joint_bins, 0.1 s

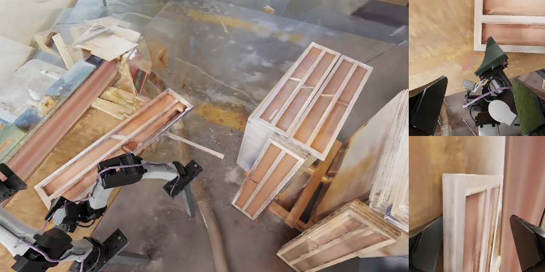R joints 71 126 71 26 30 -62, 278 240 50, 72 55 -43, 45 9 89, 87. L joints 11 85 110 -86 5 9, 278 272 309, 50 0 -87, 1 -100 0, 87. Camera -335 -32 1060, 35 -36 -86, -72 -69 0

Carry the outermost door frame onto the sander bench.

130 126 128 121 127 134 255 128 128 128 128 128 128 255
